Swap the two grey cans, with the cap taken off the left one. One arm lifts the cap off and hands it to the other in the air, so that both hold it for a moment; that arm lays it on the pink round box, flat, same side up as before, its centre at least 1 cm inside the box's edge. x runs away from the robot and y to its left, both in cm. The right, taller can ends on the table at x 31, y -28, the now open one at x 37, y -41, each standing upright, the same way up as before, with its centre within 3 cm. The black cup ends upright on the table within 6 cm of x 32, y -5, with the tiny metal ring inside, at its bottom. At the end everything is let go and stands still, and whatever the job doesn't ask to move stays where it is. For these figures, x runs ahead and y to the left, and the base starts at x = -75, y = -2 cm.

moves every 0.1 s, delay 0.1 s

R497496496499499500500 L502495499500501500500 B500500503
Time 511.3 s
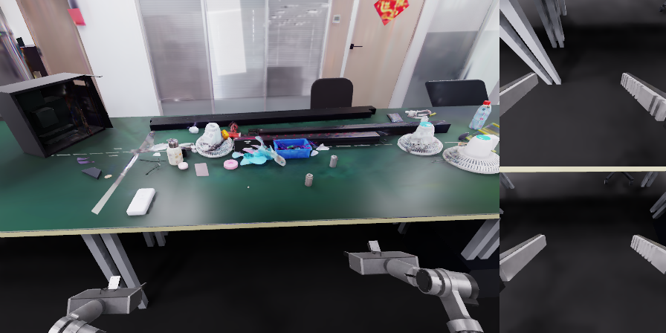C533 R591679386498568573600500503092e599637259 L395695367497570572600500503093e394640240 E500534

R493497488496498499500 L504489498500502500500
R486489478493496498493 L508479494500504500495
R480482469491495498493 L511470491500506500495
R476477464490494498491 L514462488501508500492
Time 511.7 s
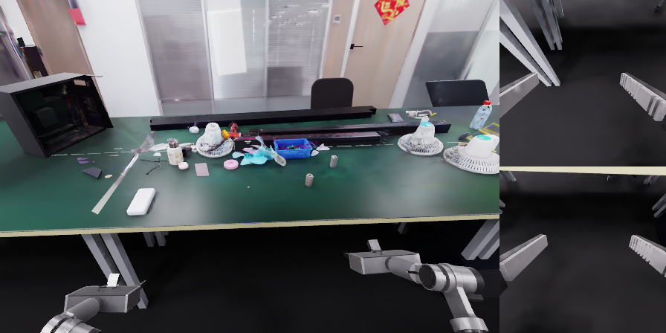C533 R586672379496573568600498508087e598637260 L398686365501569572600500498089e390639238 E500534

R474475462489493498493 L516457487501509499494
R473473461489492497491 L517457486500509499492
R473472461489492497493 L517456486500509500493
R473472461489493498491 L517456486500509500491
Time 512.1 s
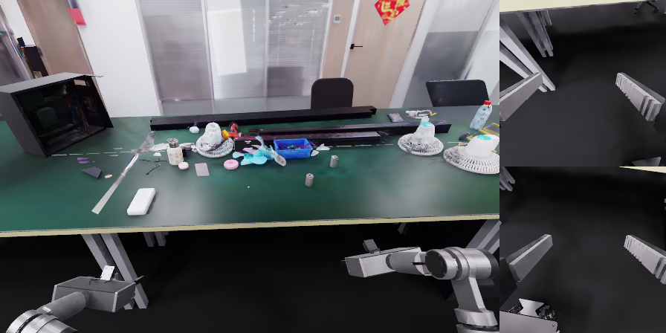C533 R576662365492582557598497518077e596636264 L404670360510569572599500486080e384638238 E500534

R473471462489493498493 L517456487501509500494
R473471462489492497491 L517455487501510500492
R473471462489492497493 L516455486501510500494
R472470462489493498491 L516455487501509500492
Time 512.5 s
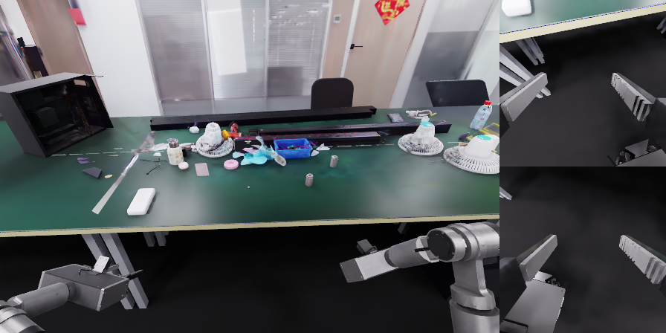C533 R565649350490590543595496530067e591632276 L412652354520568571596500473071e377635243 E500534

R472470462489493498493 L517455487500509500494
R473470462489492497490 L517456489499510499491
R484483477493495499493 L509473493501505500493
R483481477493495499500 L509472495500506500500e530485502
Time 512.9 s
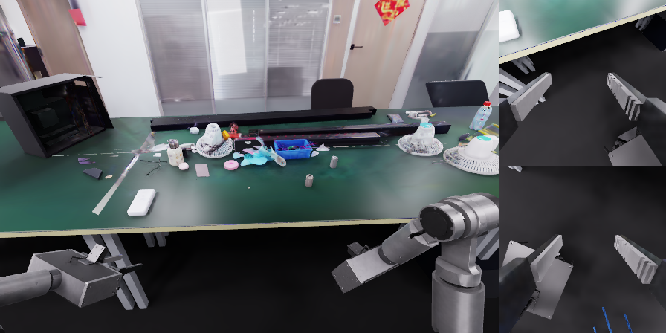C533 R556637332490595529592498540055e584623283 L420634344530567568592499460061e376631247 E500534

R488487481494497499500 L507479492500504500500e550492492
R488487484495497499500 L508478494501502498500
R494493488496498499500 L505488493e540488487
R491490485496497500500 L505484494500502500500e534484493
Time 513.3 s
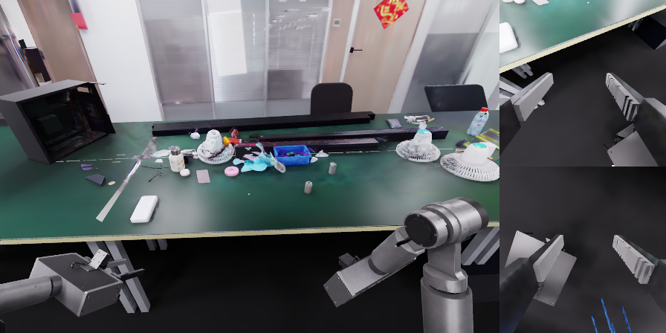C534 R555643327490597523589499545054e585627283 L426638342533567567590500456059e395638243 E500534

R494493488497498500500 L504489496
R497497494 L502494499
R499501497
R499501497
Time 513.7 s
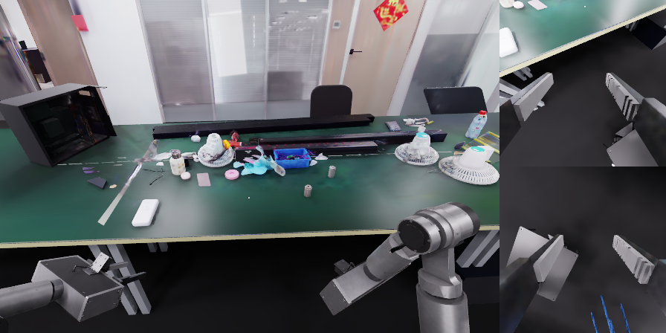C533 R552644323491597521589499545054e582627279 L426639342535567565588500452059e399638244 E500534

R499501497
R499501497
R500501498
hold
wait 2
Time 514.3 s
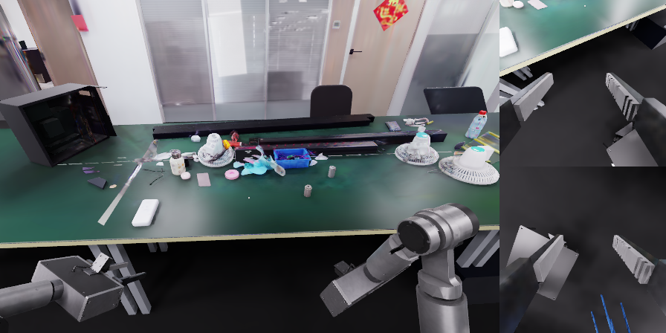C533 R552645322491598520589499545054e582627279 L426639342535567565588500453059e399638244 E500534

hold
Le506500500 B505500499
Le506500500 B510500499
B515500498
B518500498
B519500498
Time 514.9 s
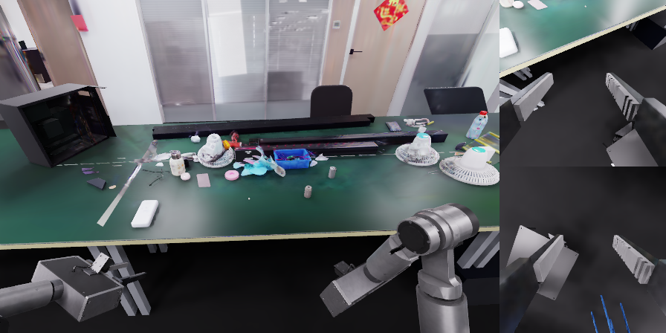C534 R552646324490598520589499546054e582628280 L426640342535567566589500454059e401640244 E500534

B519500499
B519500498
B519500498
B518500498
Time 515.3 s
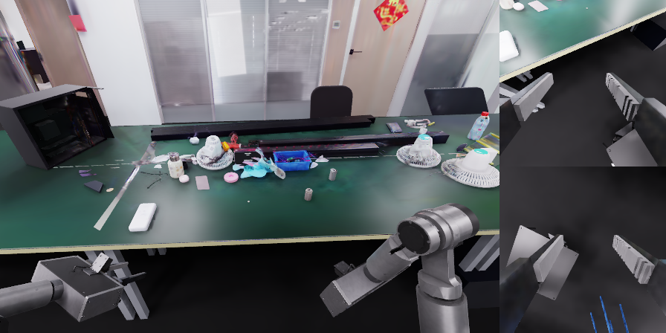C533 R551646324490598520589499545054e582628280 L426640343535567565588500453059e400640245 E500534

B518499498
B518499498
B518499498
B519499498
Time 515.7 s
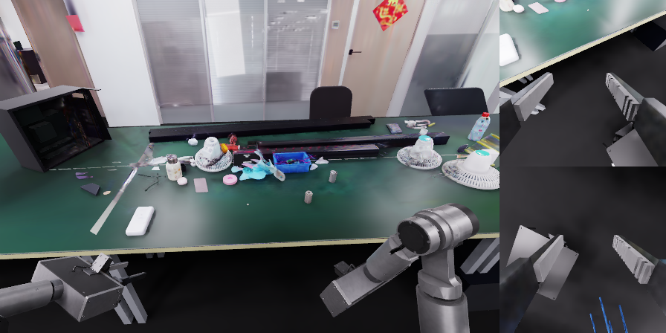C533 R551645324491598520589500545054e581627280 L426639343535567565588500453059e400638246 E500534

B519499498
B519499498
B519499498
B518499498
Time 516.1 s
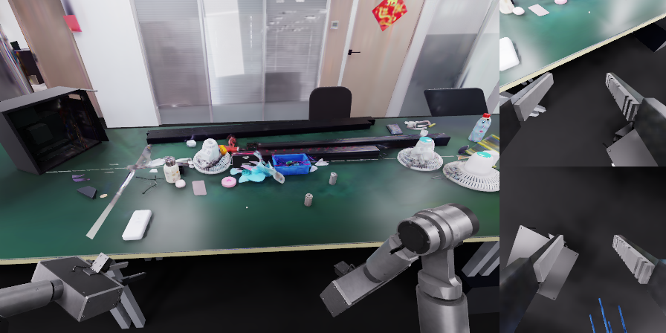C535 R548646321491598520590500544054e578629276 L423641341536567565588500452059e396640243 E500534

B518499499
B518499498
B518499498
B519499498
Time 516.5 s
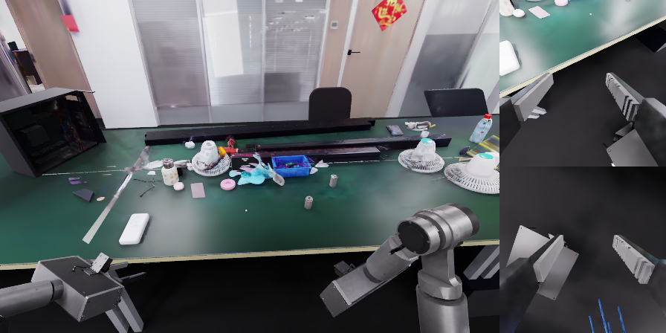C534 R550644325490598520589499545054e580626281 L424638344535567565588500453059e399638246 E500534

B519499498
B519499498
B519499498
B518499498
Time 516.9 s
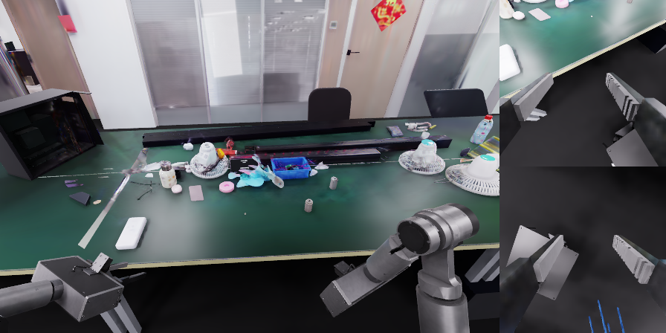C534 R553648323490598520588499548054e584630280 L427642338533567566590500456059e404642240 E500534

B518499498
B518499498
B518499498
B519499498
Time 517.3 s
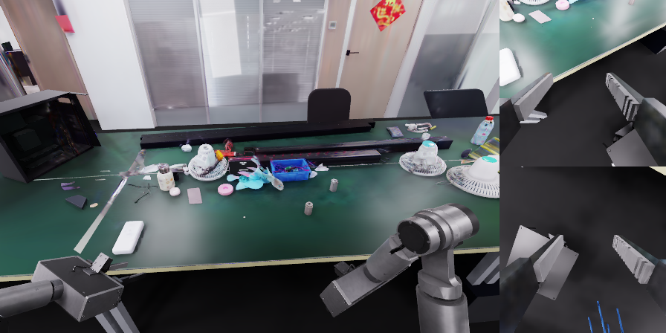C534 R551645322490598520589500546054e581627278 L425639340535567565588500453059e400639243 E500534

B519499498
B519499498
B519499498
B518499498
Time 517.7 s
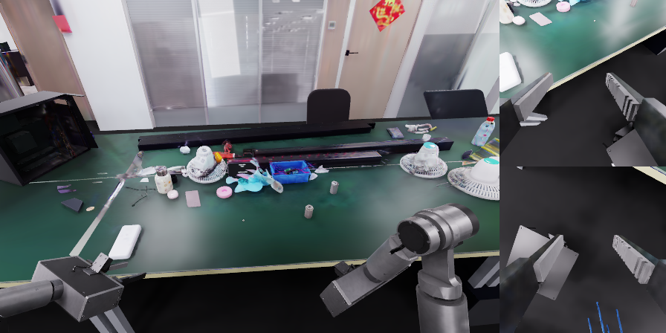C533 R555644326490598520588500547054e586626282 L429638343534567566589500455059e405637244 E500534

B518499498
B518499498
B518499498
B519499498
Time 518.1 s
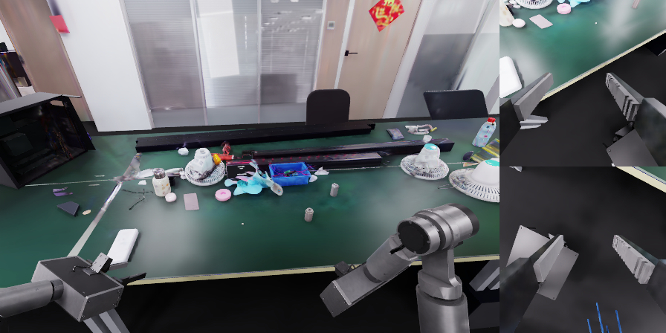C534 R551646323490598520589500545054e582628279 L426640342535567565588500453059e400640244 E500534

B519499498
B519499498
B519499498
B518499498
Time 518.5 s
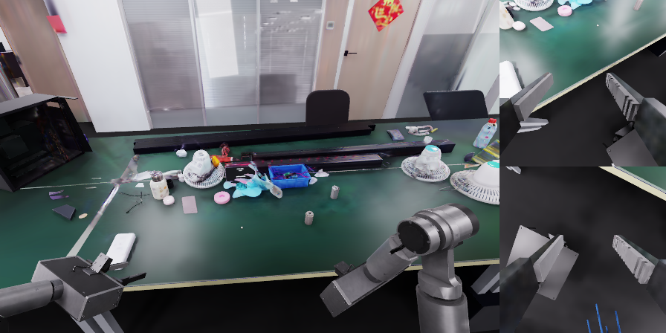C533 R551643321490598520589500546054e581625277 L425637339535567565588500453059e400636241 E500534

B518499498
B518499498
B519498498
B519498498
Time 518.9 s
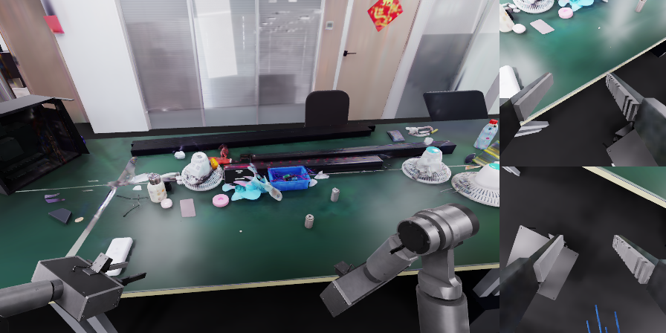C533 R554642327490598520589500546054e585624283 L429636346535567565588500453059e404635248 E500534

B519498498
B519499499
B518499498
B518499498
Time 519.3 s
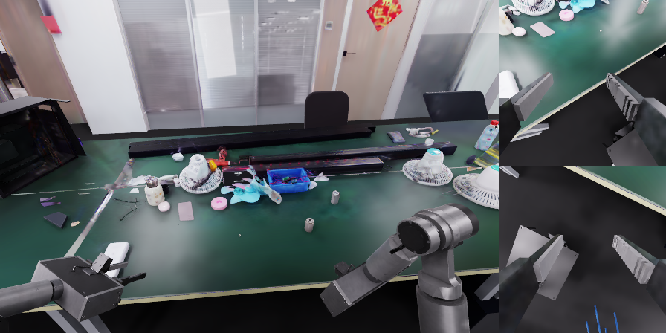C534 R552645323490598520589500546054e583627279 L426639341535567565588500453059e401638243 E500534

B518499498
B518499498
B519499498
B519499498
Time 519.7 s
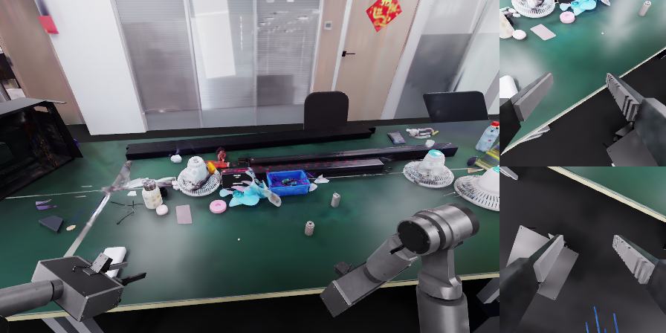C534 R549646321490598520589500546054e580628277 L423640339535567565588500453059e398639242 E500534

B519499498
B519499498
B518499498
B518499498
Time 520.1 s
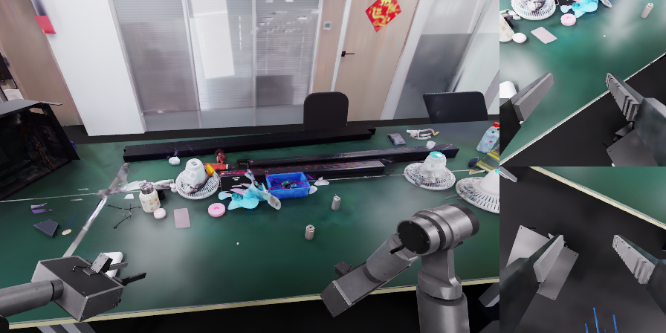C533 R550644324490598520589500546054e581626280 L425639343535567565588500453059e400638245 E500534

B518499498
B518499498
B519499498
B519499498
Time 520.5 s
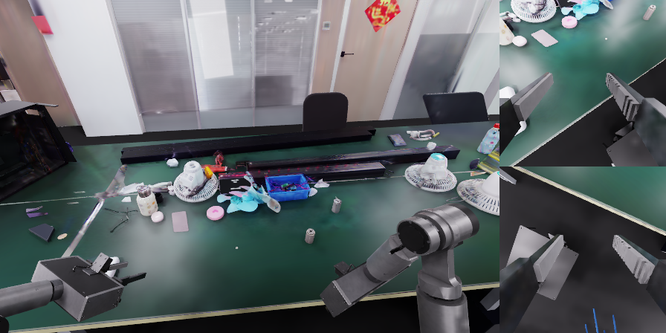C534 R548646321490598520589500545054e578629277 L422641340535567565588500453059e397640242 E500534

B519499498
B519499498
B519499498
B518499498
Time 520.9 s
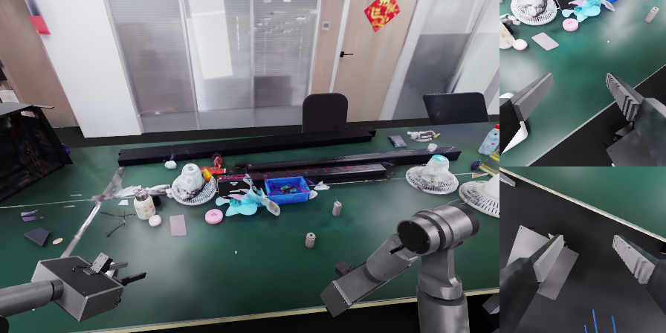C534 R550645323490598520589500546054e581627280 L425639341534567566589500454059e400639243 E500534

B518499498
B518499498
B519499498
B519499498
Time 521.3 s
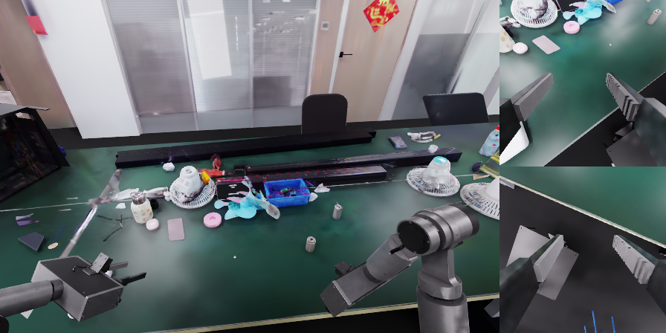C534 R548645323490598520589500546054e579627280 L422639341534567566589500454059e398639242 E500534

B519499498
B519499498
B518499498
B518499498
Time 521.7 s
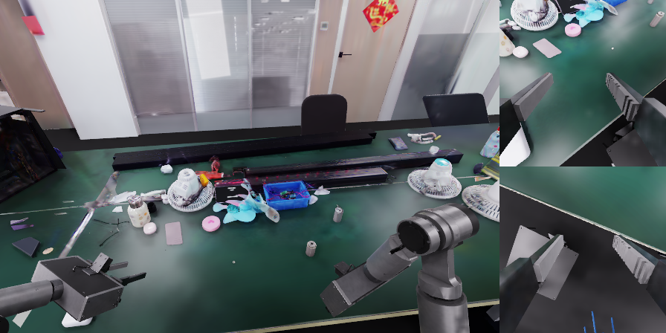C534 R552647323490598520589500546054e583629280 L426641341534567566589500454059e402641243 E500534

B518499498
B518499498
B519499498
B519499498
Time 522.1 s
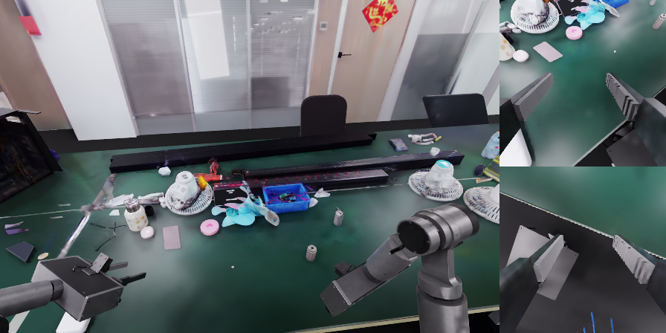C534 R549645321491598520589500545054e579627277 L424639341535567565588500453059e398639243 E500534

B519499498
B519499498
B518499498
B518499499
